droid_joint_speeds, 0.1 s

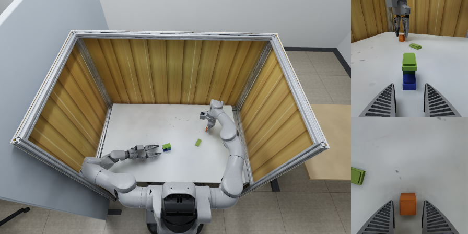R joints 14 -22 -118 -39 32 -24 65, 626 -264 41, 0 0 -100, 98 -21 0, 57. L joints 6 64 133 -76 -65 -51 -30, 429 144 38, 31 -87 -38, -94 -34 0, 56. Camera -135 21 1416, 53 -1 -85, 1 -100 1

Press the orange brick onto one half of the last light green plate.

[-0.04, 0.04, 0.01, 0.08, 0.00, 0.03, 0.00, 0.52, 0.00, 0.00, 0.00, 0.00, 0.00, 0.00, 0.00, 0.51]
